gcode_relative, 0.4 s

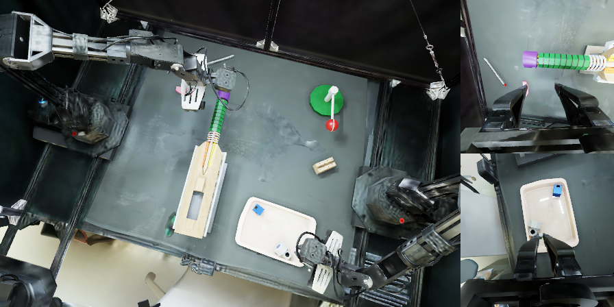R -206 -236 71, 8 60 -80, 98 -20 -5, 7. L 140 137 141, 9 -18 -98, -99 -14 -6, 60. Camera -204 -40 936, 24 7 -97, 26 -97 0

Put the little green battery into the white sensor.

T1 G91 G1 X-10.4 Y2.2 Z1.9 A15.1 B-4.3 C1.0 S0.0
T2 G91 G1 X0.0 Y0.0 Z0.0 A0.0 B0.0 C0.0 S60.5
